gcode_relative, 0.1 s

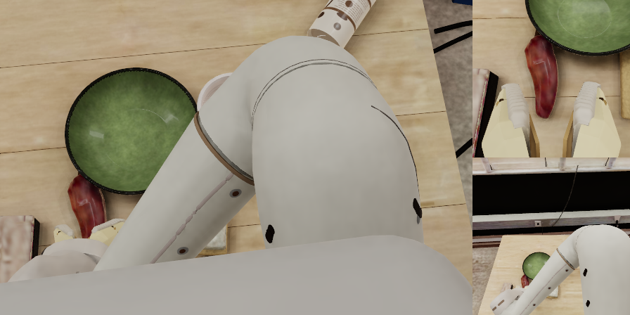R 417 130 83, 58 -1 -82, -4 -100 -2, 65. Camera 153 -38 1077, 33 -4 -94, -13 -99 0

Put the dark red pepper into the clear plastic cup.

G91 G1 X1.1 Y0.9 Z-2.1 A-0.2 B-0.4 C0.2 S63.9
